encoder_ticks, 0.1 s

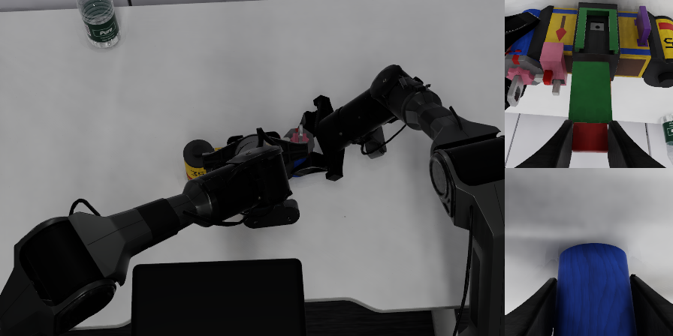R joints 13 126 -79 49 57 66, 380 -89 30, -3 61 -79, -100 -6 0, 49. L joints -59 109 -84 41 56 97, 329 -10 162, 61 1 -79, -6 100 -4, 23. Camera -193 17 1144, 45 -2 -89, -5 -100 0
2192,3484,1146,2604,2692,2797,49,1380,3291,1088,2509,2688,3152,23

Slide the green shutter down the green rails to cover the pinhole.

2192,3484,1146,2604,2692,2797,37,1383,3295,1093,2504,2687,3163,12
